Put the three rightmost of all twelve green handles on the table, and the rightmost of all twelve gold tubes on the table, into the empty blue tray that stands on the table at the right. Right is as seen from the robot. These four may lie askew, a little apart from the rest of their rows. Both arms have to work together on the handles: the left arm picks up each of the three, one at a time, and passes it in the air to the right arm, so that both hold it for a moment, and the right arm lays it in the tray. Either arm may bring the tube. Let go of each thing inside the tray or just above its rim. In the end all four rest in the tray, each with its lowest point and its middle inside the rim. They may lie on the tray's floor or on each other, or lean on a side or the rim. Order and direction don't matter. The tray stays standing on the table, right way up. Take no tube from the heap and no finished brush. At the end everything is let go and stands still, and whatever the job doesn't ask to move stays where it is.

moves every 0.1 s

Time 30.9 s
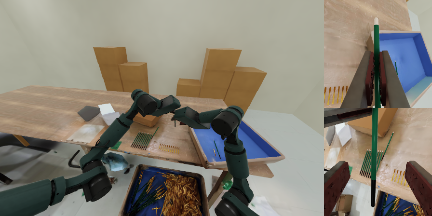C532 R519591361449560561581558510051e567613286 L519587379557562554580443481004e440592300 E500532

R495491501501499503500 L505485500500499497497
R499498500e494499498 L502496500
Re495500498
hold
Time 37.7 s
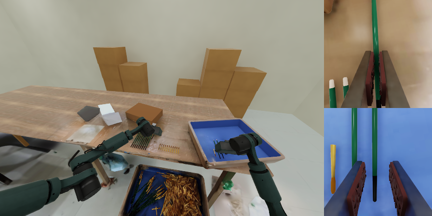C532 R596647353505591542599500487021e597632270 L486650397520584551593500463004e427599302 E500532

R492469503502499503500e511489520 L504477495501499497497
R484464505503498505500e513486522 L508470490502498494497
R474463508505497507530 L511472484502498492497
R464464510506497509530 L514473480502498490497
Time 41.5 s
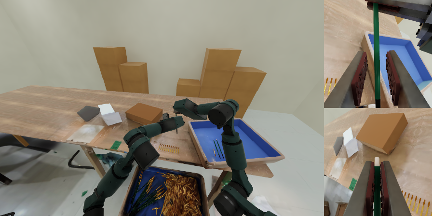C532 R518584373447552567579558517004e567610290 L518588355555543572578442475017e445617277 E500532

L497498496e507501492
L497498496e509501490
L497498496
L498498496
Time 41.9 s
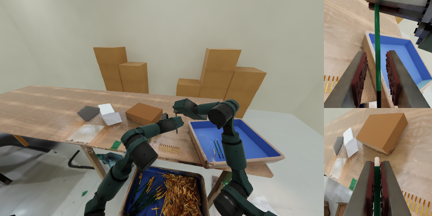C532 R518584373447552567579558517004e567610290 L517588353554543572578443475017e447618274 E500532

L498499497
L498499497e507500492
L498499497e508500491
L498499497
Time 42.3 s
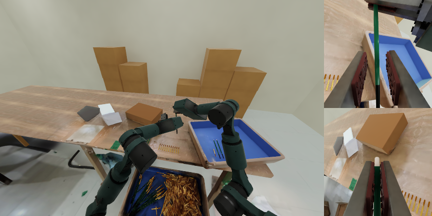C532 R518584373447552567579558517004e567610290 L516587352554543572578443475017e448618272 E500532

L498499498
L498499498
L498499497e506500493
L498499497e508499492
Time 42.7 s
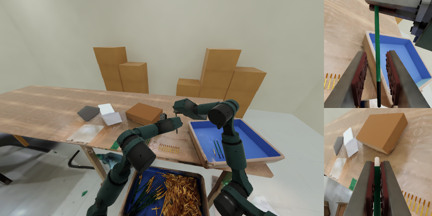C532 R518584373447552567579558517004e567610290 L515586351554543572578443475017e449618271 E500532

L498499497
L498499498
L499499498
L499499498
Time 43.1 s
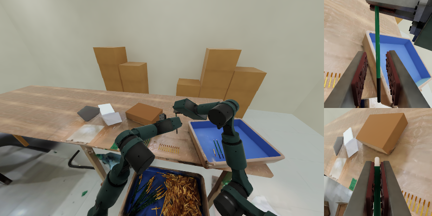C532 R518584373447552567579558517004e567610290 L515586350554543572578443475017e450618270 E500532

Le505499495
Le505499495
hold
hold
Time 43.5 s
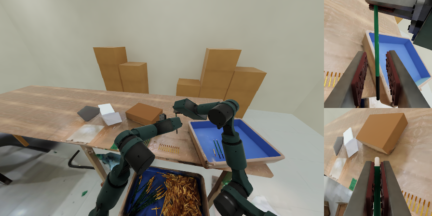C532 R518584373447552567579558517004e568610290 L515586350554543572578443475017e451618268 E500532

hold
R509510505499501497497e505502501
R536536517496504490497e520507503
R570567527492507482497e539513504
R603589529487509475497e555516503
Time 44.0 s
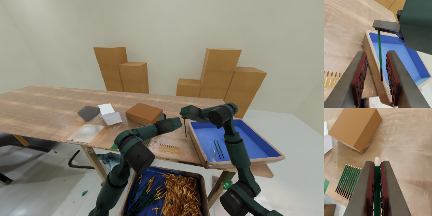C532 R539604381463567565590542508004e578613290 L515586350554543572578443475017e451618268 E500532

R625596519484509473497e563515500
R637592505483509474497e565514494
R632578492483509478497e560510490
R608557484485507483497e548505490
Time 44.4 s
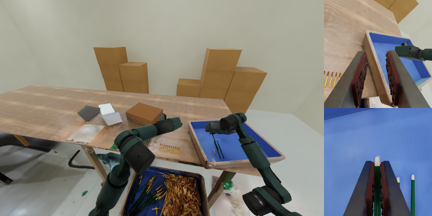C532 R593640383498588548599507490004e603618289 L515586350554543572578443475017e451618268 E500532

R568532486490505490497e530502493
R526511494496502497497e511501497
R504502499
hold
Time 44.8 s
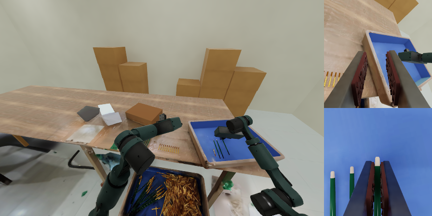C532 R606646380505591541599501486004e610619287 L515586350554543572578443475017e451618268 E500532

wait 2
R500502500
R500505501
R500507500
R500507500e515499497
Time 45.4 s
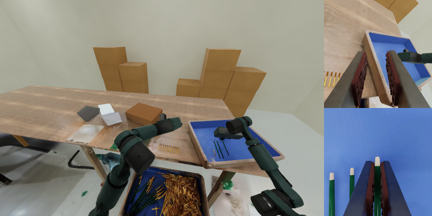C532 R605648380504591542599501487004e610619286 L515586350554543572578443475017e451618268 E500532

R500505500e518497497
R500504500
R500502500500500499517
R500501500500500500517
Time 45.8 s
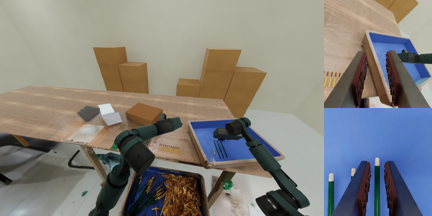C532 R605649380505591542599500487016e614619286 L515586350554543572578443475017e451618268 E500532

R500500500500500500508
hold
hold
hold
R500489500
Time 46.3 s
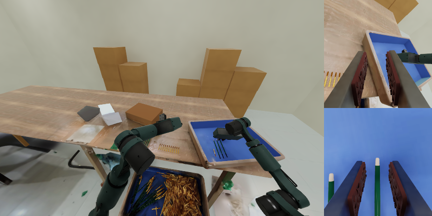C532 R605649380505591541599500487020e614618287 L515586350554543572578443475017e451618268 E500532

R500478500
R499466498501500500530e512485512
R499456496500500500530e513480515
R499454494500500500516
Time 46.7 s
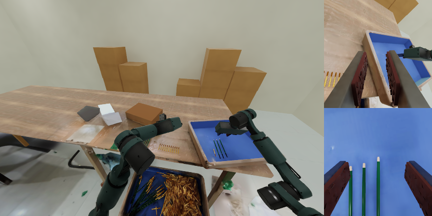C532 R604633378505591541599500488050e616612291 L515586350554543572578443475017e451618268 E500532

R497454491
R497462489
R497470488
R498485494
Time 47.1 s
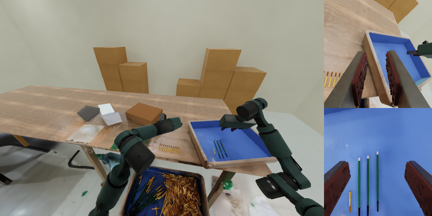C532 R604619374505591542599500487050e617607296 L515586350554543572578443475017e451618268 E500532

R499497499
hold
hold
hold
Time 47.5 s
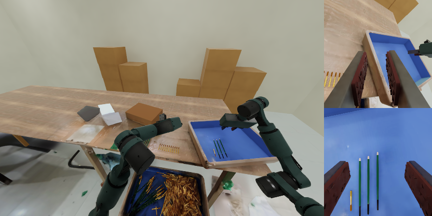C532 R604618374505590542599500487050e617606296 L515586350554543572578443475017e451618268 E500532

hold
hold
hold
hold
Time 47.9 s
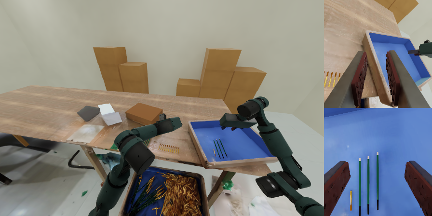C532 R604618374505590542599500487050e617606296 L515586350554543572578443475017e451618268 E500532

hold
hold
hold
hold
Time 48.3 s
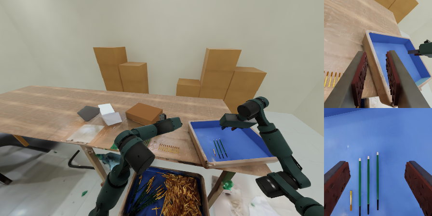C532 R604618374505590542599500487050e617606296 L515586350554543572578443475017e451618268 E500532

done
